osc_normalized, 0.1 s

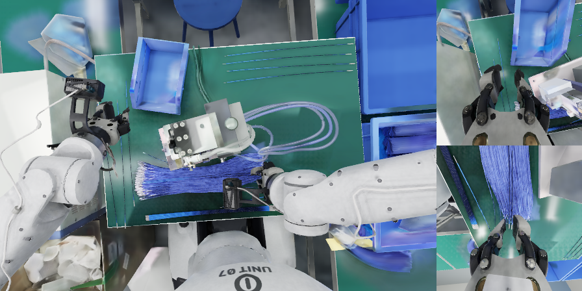R 219 -80 46, 8 19 -98, 100 -2 7, 15. L 411 263 106, 57 -14 -81, -16 -99 5, 25. Camera 310 25 750, 0 0 -100, -8 -100 0

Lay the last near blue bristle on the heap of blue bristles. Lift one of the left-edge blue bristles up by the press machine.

[-0.007, -0.088, 0.004, -0.012, 0.015, 0.016, 0.75, -0.074, 0.034, -0.017, 0.006, 0.066, 0.017, 0.61]
